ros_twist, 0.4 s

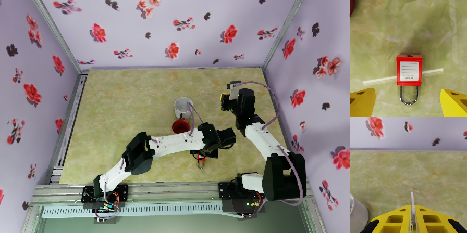R 396 -252 185, 88 20 -43, 18 -98 -10, 3. L 160 -138 82, 20 -2 -98, -17 -99 -1, 64. Camera -162 -8 947, 51 -1 -86, -2 -100 0

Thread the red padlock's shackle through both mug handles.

right_twist: {linear: {x: 0.000, y: 0.000, z: 0.000}, angular: {x: 0.00, y: 0.00, z: 0.00}}
right_gripper: {position: 0.000}
left_twist: {linear: {x: 0.000, y: -0.015, z: -0.077}, angular: {x: -0.04, y: -0.02, z: -0.04}}
left_gripper: {position: 0.065}
